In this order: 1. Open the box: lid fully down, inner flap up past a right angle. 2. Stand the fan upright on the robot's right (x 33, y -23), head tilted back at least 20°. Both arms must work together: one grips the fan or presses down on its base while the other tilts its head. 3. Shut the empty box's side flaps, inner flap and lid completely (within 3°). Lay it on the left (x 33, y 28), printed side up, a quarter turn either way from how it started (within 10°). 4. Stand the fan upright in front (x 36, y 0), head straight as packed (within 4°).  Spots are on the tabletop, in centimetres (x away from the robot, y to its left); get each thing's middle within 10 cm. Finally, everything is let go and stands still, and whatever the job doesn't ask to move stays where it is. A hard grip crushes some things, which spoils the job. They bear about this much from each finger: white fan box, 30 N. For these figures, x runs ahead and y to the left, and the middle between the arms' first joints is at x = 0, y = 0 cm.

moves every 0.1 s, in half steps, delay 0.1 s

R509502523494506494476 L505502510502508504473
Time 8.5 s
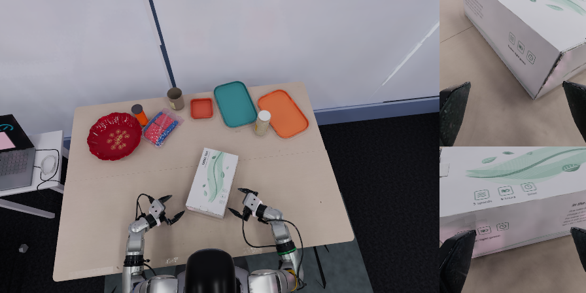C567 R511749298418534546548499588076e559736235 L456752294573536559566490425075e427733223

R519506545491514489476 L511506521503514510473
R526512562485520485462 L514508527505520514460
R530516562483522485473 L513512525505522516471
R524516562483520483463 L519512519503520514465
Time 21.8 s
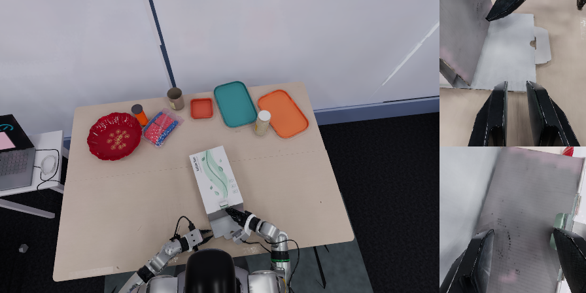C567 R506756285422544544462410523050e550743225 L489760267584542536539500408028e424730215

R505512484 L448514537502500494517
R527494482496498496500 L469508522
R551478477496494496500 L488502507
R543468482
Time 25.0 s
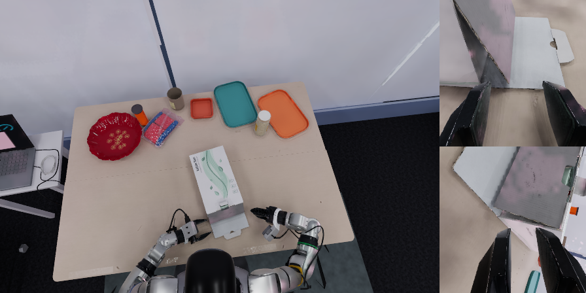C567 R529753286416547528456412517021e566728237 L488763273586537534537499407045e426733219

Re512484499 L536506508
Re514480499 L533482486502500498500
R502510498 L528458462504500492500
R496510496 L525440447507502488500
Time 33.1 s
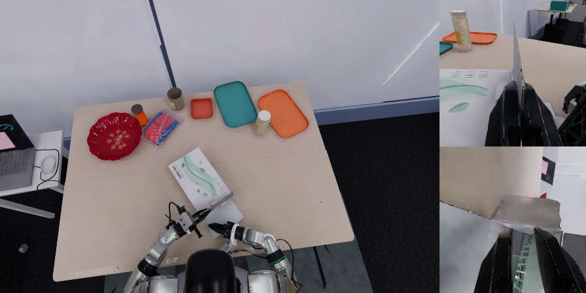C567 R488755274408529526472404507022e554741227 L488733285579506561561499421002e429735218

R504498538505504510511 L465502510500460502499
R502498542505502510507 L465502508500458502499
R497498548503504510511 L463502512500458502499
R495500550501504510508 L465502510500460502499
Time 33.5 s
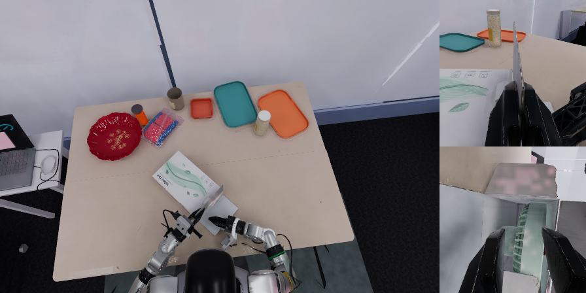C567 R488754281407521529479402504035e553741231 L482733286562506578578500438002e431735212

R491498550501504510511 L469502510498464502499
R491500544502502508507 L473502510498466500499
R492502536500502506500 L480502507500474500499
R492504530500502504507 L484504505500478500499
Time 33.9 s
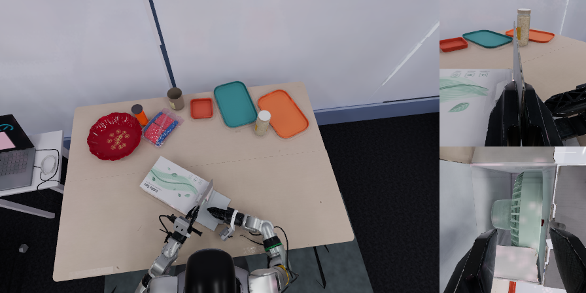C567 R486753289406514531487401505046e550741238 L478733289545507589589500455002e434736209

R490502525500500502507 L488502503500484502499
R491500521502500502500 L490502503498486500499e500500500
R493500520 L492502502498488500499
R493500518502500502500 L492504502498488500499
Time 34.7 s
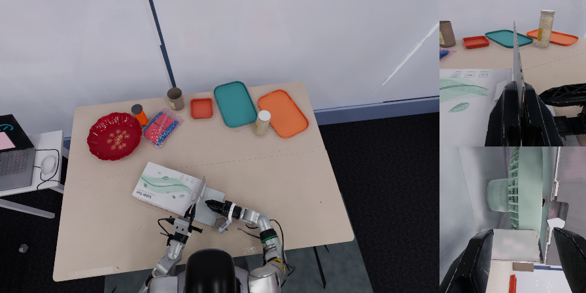C567 R484753294406510532491401506051e548741243 L475733290533507594594500467002e436738209

R498498504
R498498504
R498496504
R498496504
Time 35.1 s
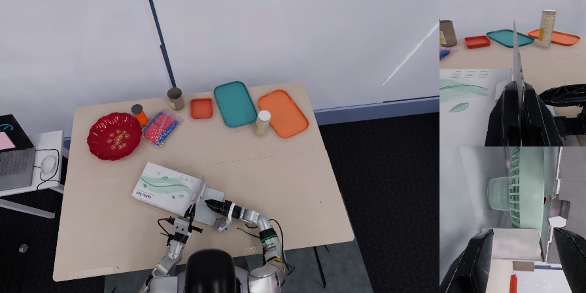C567 R484753294406510532491401505051e547741243 L475733290533507594594500467002e436738209

hold
hold
hold
hold
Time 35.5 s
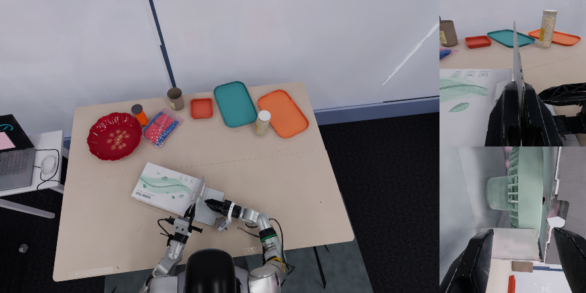C567 R484753295406511531490401505051e547741244 L475733290532507594595500468002e436738209

hold
R486500505
R471502510
R463504516
R461510516
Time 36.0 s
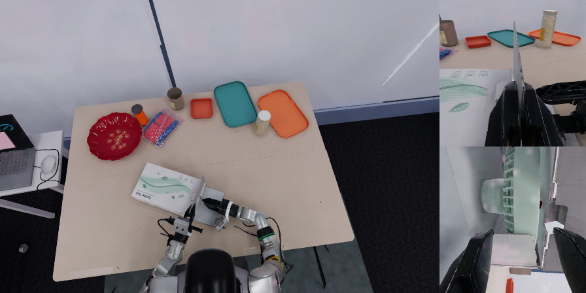C567 R480752296405509531491400504051e544741246 L475733290532507594595500468002e436738209

R461510514
R461510514498502498500
R475504509498502498460
R490500503498502498460
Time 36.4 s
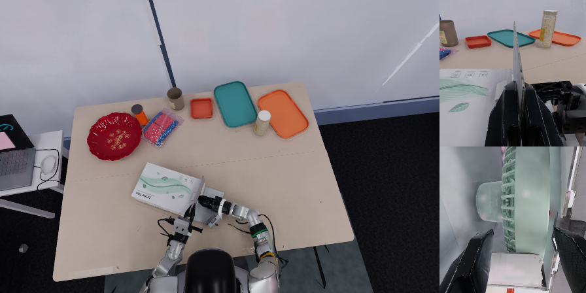C567 R473753299406510532491401505038e541741248 L474733290532507595595500468001e436738209

R512500495500500498462
R527500488500500498464
R537500486500500500464
R537500488498500500464
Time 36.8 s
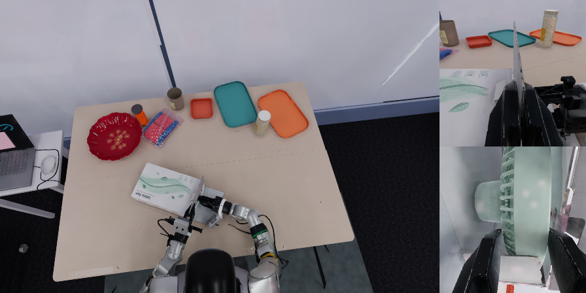C567 R477753298406511532490401504037e542741247 L475733290532507595595500468002e436738209

R531500490
R520500493
R516500493
R516500493
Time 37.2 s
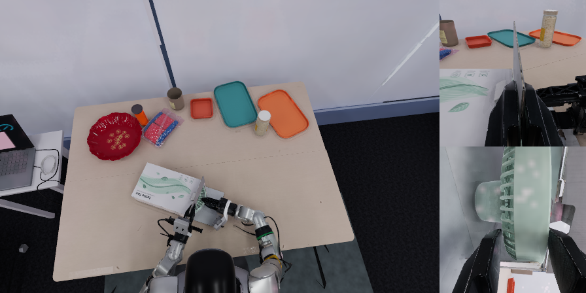C567 R480753297406511532490401504037e545741245 L475733290532507594595500468002e436738209

R518500493
R518500493
R518500493
R514500495
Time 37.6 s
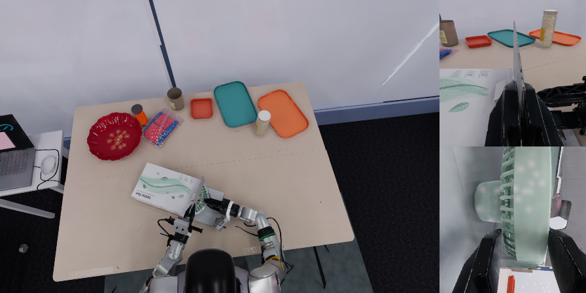C567 R483753296406511532489401504037e546741244 L475733290532507594595500468002e436738209

R510500497
R506500496
R504500496
R504500498
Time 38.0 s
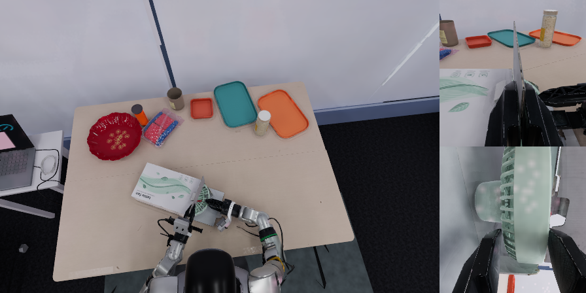C567 R484753295406511532489401504037e547741244 L475733290532507594595500468002e436738209

hold
hold
hold
hold
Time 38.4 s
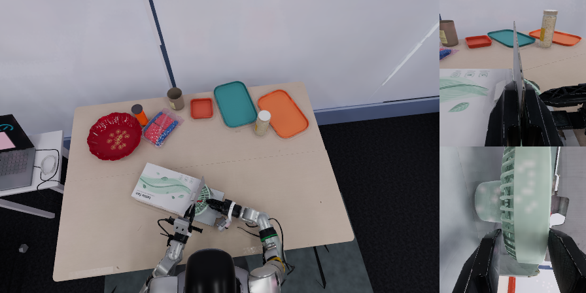C567 R484753295406511532490401505037e547741244 L475733290532507594595500468002e436738209

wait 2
R500500500500500500520
R500500500500500500520
R500500500500500500517
hold
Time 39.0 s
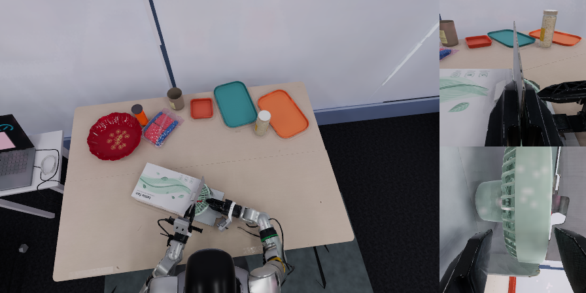C567 R484753295406512532489401505055e547740244 L475733290532507594595500468002e436738209

hold
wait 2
R486500527500506500500
R475500557500512500500
R472506572500514498500
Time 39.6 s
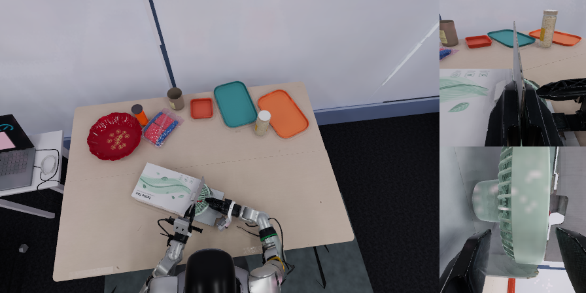C567 R481751301407509535492400505055e546740246 L475733290532507594595500468002e436738209

R511514553500518496500
R544514533498520496500
R558506535500520498500
R551496545502518500500
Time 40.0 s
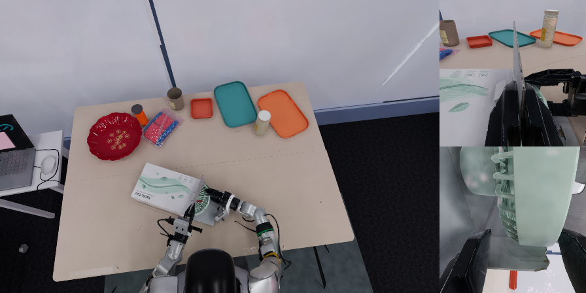C567 R487754308412512545490401507055e544739250 L474733290531507595595500468002e436738209

R535498554502516500500
R525498558500514500500
R509502551500510498500
R502506540500508498500
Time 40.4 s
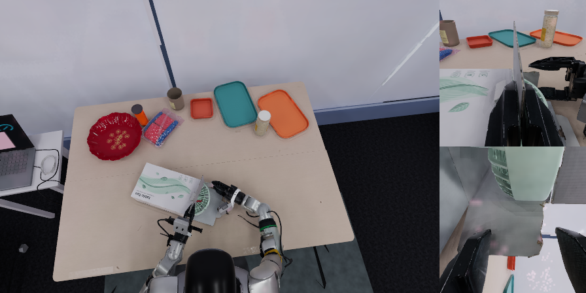C567 R491753317415511552492401507055e544737253 L474733290532507595595500468002e436738209

R496508528
R497508520
R497504480500492496500
R495502444500484496500
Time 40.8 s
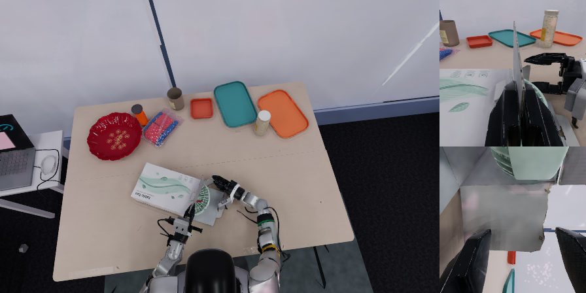C567 R491755317415512552491401509055e544736253 L474733290532507595595500468002e436738209

R492494423502478498500
R490482423504478502500
R492484423504478502500
R494486428504478502500
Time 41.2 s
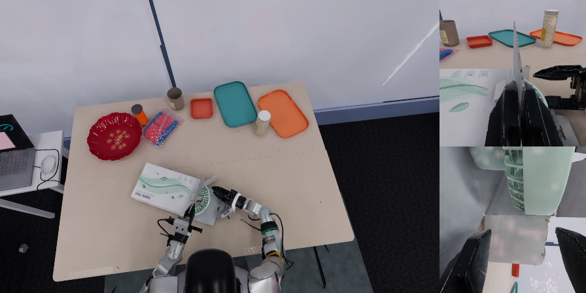C567 R490754304410512542490401508055e547739248 L474733290532507595595500468002e436738209

R495488450504484500500
R484490465504488500500
R476494473502490500500
R471498474500492500500
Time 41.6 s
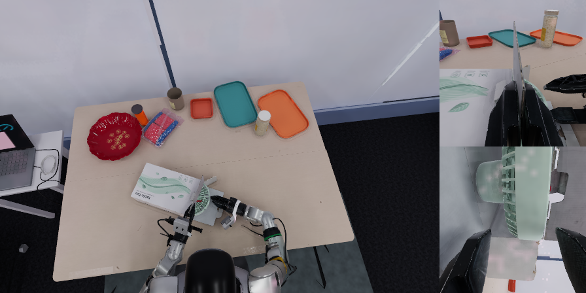C567 R488753297407511535490401505055e549740244 L474733290532507595595500468002e436738209

R479500483500494500500
R482500493
R484502501
R482502505
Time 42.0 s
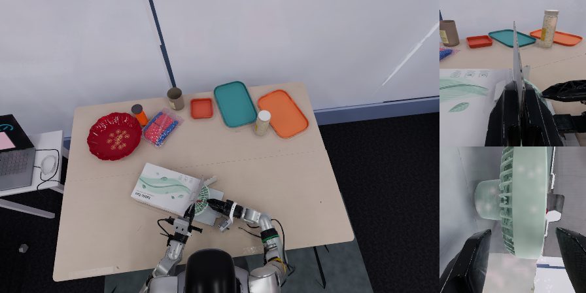C567 R484752295406510532492400505055e547741243 L474733290532507595595500468002e436738209

R482504507
R484508507
R484508507
R488508505
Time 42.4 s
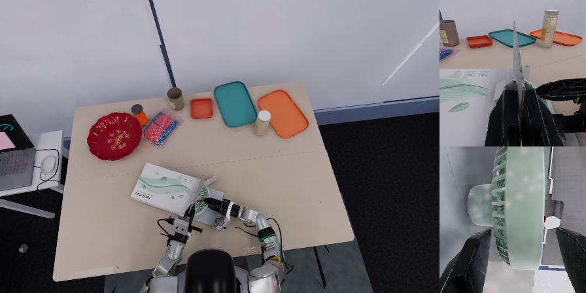C567 R482752296406509532492400505055e546741244 L474733290532507595595500468002e436738209

R492508502500500496460
R496506500500500496460
R498502500500500498460
R498502500500500498460
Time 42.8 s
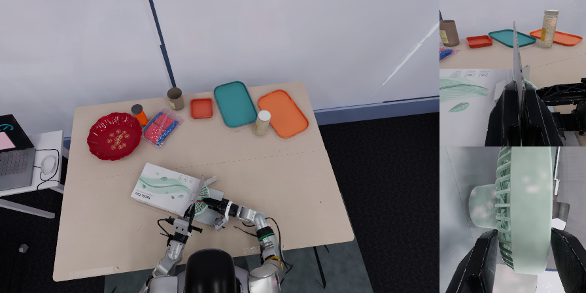C567 R481752296406511532491401505043e545741245 L474733290532507595595500468002e436738209

R498502500500500498460
hold
hold
hold
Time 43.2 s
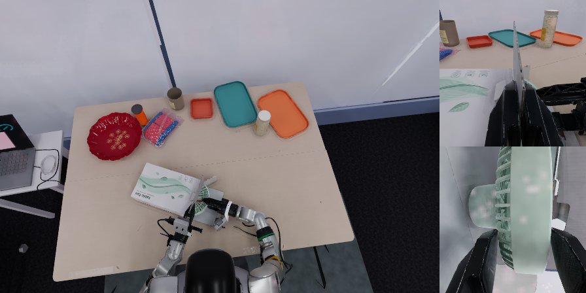C567 R481752296406511532490401505043e545741245 L474733290531507595595500468002e436738208

hold
R512502495 L496500500
R523502489500498500490 L490500499
R531502486 L486498499502498500499
R535502484 L484498499
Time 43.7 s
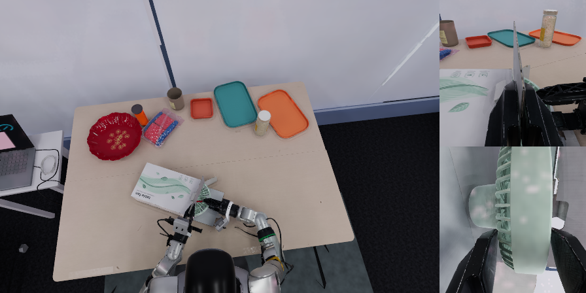C567 R483752295406511532490401504043e547741244 L474733290533507594594500467002e436737208

R539502484500498500490 L480498501
R543500482 L476498503500494502499
R553498477498498498490 L468498504500492502499
R562494474498502496490 L462498504502488502499
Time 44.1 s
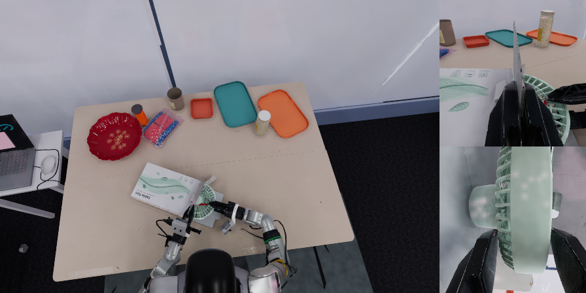C567 R489752292405510531491401504043e552739240 L475733288537507593593497464002e435736207

R574484470497502490490 L447498509504484506499
R570472472497504490463 L451498507502486504499e478482493
R570470474497504490463 L452498505502486504499e476480495
R568470476498506496463 L454500503502486502499
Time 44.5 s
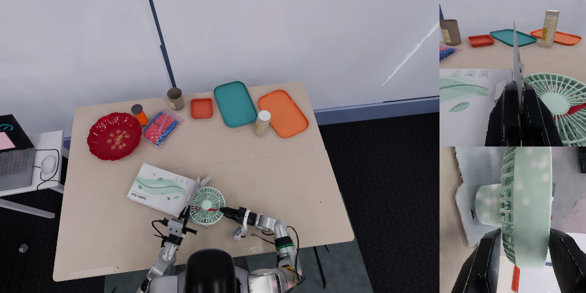C567 R501751285407520530482402508038e559736234 L469733288532507594595500468001e433734205

R561476482 L456498505502486500499
R557480485504506504490 L460498506502488502499
R538482496504504504490 L468498506502490502499
R536486498504504504490 L474498504502492502499
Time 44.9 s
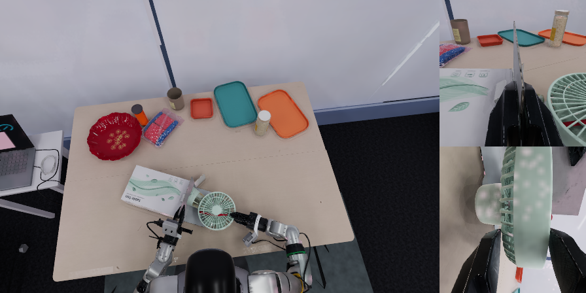C567 R510750281407522531480402509038e564732229 L464733289528507596596500472002e431732204

R534488498504506504490 L476498503500494502499
R534490496504506504490 L476498503500494502499
R532490500504506502490 L478498503502494502499
R528490502 L480498503502494502499
